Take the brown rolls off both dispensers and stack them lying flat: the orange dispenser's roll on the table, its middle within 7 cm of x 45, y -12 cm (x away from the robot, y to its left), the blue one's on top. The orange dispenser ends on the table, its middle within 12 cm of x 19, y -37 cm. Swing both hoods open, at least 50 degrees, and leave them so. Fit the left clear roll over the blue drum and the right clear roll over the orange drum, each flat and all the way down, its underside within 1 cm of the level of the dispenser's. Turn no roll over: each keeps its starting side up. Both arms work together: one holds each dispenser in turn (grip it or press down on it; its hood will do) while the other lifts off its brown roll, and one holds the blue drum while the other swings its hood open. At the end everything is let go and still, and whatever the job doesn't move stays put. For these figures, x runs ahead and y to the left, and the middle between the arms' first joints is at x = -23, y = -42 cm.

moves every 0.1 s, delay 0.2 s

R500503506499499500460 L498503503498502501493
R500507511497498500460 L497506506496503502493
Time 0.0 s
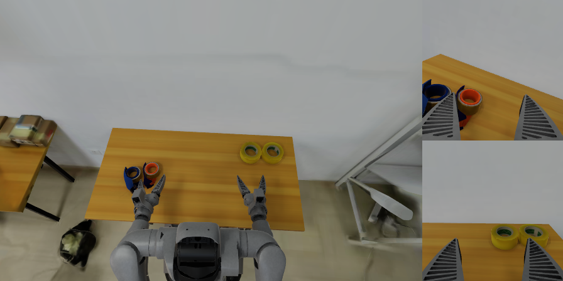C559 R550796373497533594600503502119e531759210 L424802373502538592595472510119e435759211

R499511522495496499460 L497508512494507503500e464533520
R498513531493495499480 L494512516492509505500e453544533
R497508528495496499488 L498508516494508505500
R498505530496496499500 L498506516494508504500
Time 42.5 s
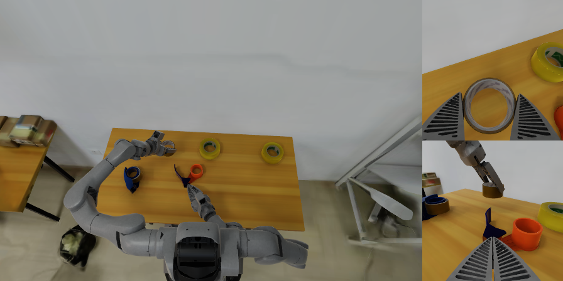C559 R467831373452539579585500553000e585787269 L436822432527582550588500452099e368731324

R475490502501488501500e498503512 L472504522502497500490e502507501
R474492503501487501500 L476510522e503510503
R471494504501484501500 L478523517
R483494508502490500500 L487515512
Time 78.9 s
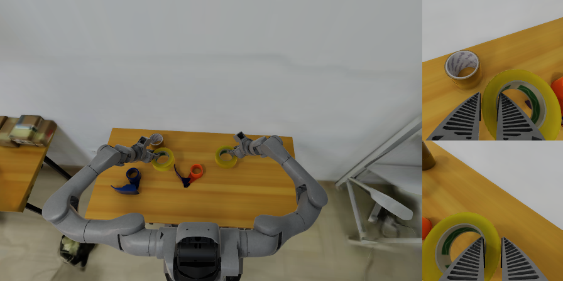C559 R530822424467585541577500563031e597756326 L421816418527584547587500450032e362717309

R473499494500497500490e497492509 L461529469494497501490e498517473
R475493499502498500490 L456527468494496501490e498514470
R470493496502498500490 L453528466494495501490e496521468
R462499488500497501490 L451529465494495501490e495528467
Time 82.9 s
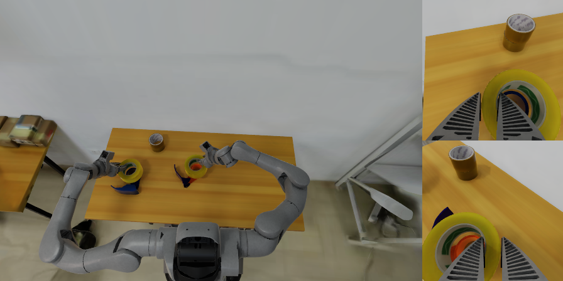C559 R485822410463585538572500569031e584754340 L375823401519585549593500464032e359733279

R500512499 L500510500
R500514499 L499512500
R501514500 L499510500
R501511500 L499507501
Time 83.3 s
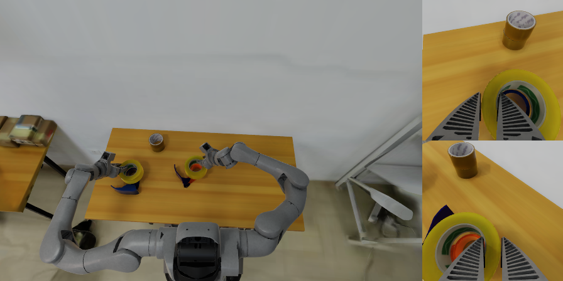C559 R485825410463585539572500569031e584756339 L375826400520585549593500463032e359734279

R501509500 L499506501
R500508500 L498505502
R500509500 L498504502
R500508500 L499504502
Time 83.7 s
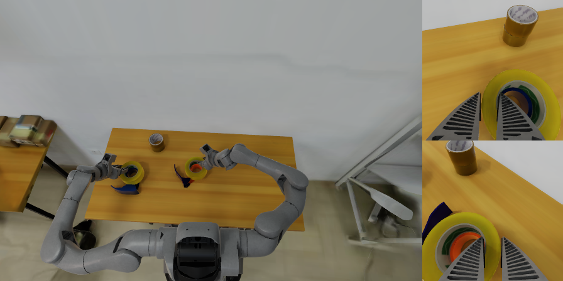C559 R485829410463585538572500569031e584757338 L375829400520585549593500463032e359735279

R501508499 L499504501
R501507500 L499503501e501508500
R501505500 L499501501e501507500
R501503500 L501499501
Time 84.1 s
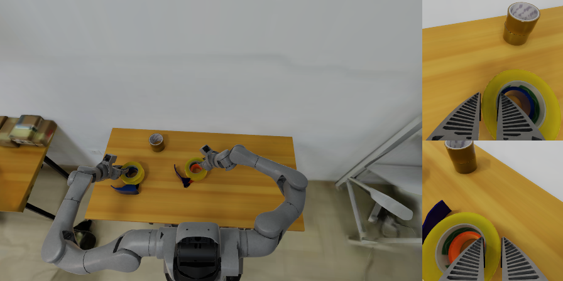C559 R485831410463585538572500569031e584758338 L375831400519585549593500463032e359736279

R501502500
R501502500
hold
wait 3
R500500500500499500514 L500500500500499500514
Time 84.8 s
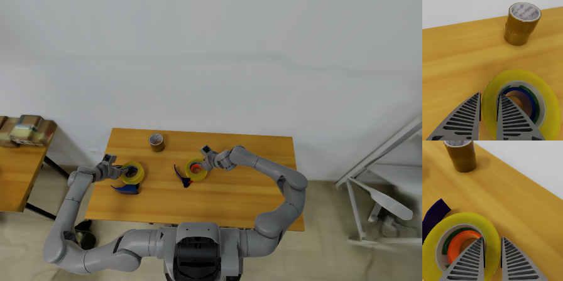C559 R485832410463585538572500569031e584759337 L375831401520585550593500464032e359737279

R500500500500499500514 L500500500500499500513
R500500499500499500513 L502499500500500500512
L502500499
hold
hold
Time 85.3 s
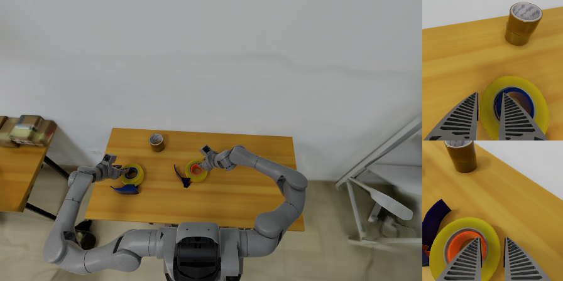C559 R485832410463585538572500569042e584759337 L374831401519585550593500464042e359737279

hold
R500494500 L500494500
R500488500 L500488500
R502473498 L499474497
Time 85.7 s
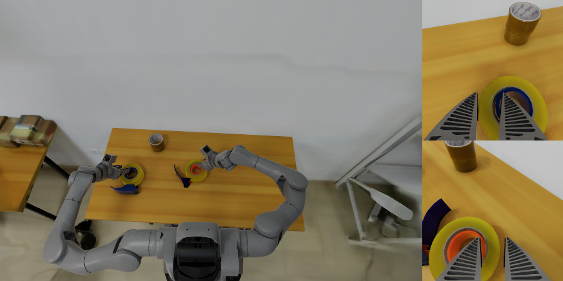C559 R485832410463585538572500570042e584758338 L375831401519585550593500464042e359737279

R504459497 L499463493
R509450493 L497457485
R514447490 L495456479
R510466495 L495477484
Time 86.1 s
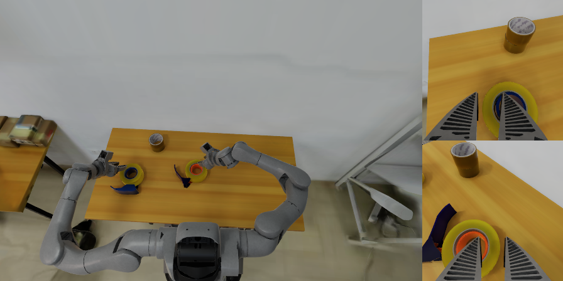C559 R487821407463585537572501570042e586754339 L374818400519584551593500464042e359734277

R505487502 L498498492
R500498500 L498503498
L498501500
L498501500
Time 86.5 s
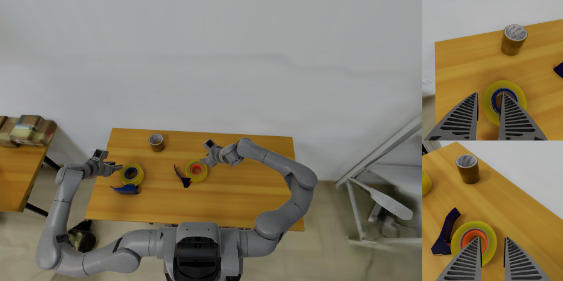C559 R490810406463585538572500570042e589748339 L373809395519585550593500464042e359732273

L498501500
hold
hold
hold
hold
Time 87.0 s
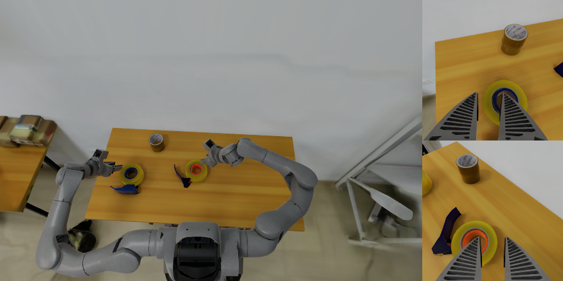C559 R490810406463585538572500570042e589748339 L373809395519585550593500464042e359732273

hold
hold
hold
hold
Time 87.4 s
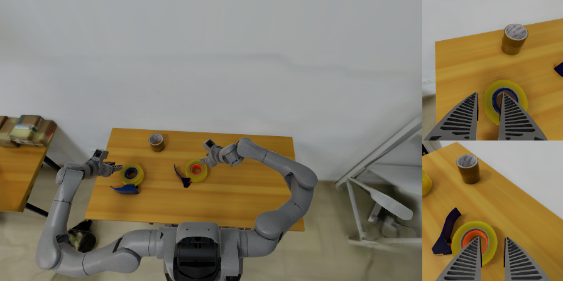C559 R490810406463585538572500570042e589748339 L373809395519585550593500464042e359732273

hold
hold
hold
hold
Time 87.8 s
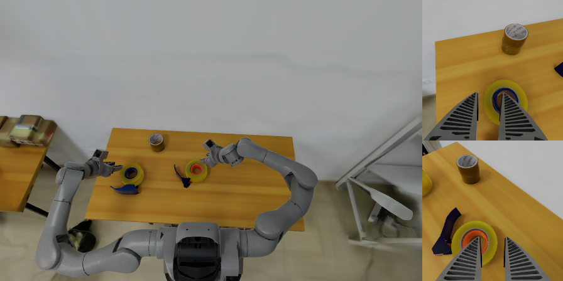C559 R490810406463585538572500570042e589748339 L373809395519585550593500464042e359732273

hold
hold
hold
hold
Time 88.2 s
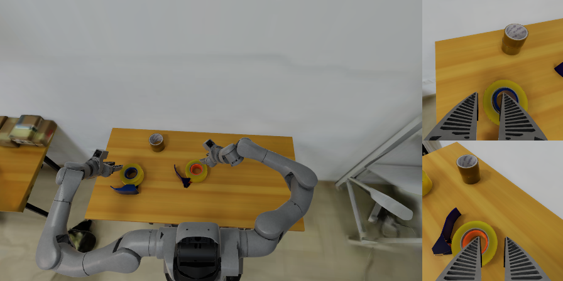C559 R490810406463585538572500570042e589748339 L373809395519585550593500464042e359732273

done
